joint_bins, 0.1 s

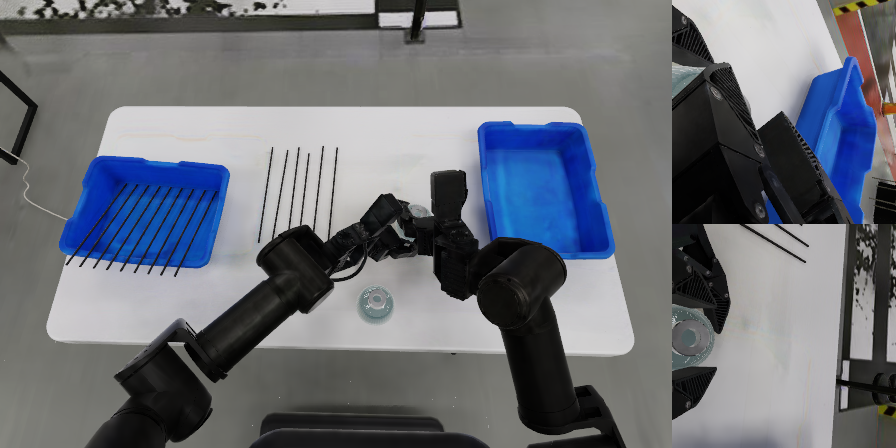R joints -11 -14 12 -119 -50 72 -39, 513 -136 90, 71 10 -70, 13 -99 -1, 53. L joints -30 12 -52 -78 21 25 -12, 516 -146 21, 49 -72 -50, -82 -57 0, 80. Camera 151 -1 856, 39 4 -92, 3 -100 -3

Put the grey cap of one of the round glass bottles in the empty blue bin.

127 123 132 131 123 122 125 120 128 128 128 128 128 128 128 148
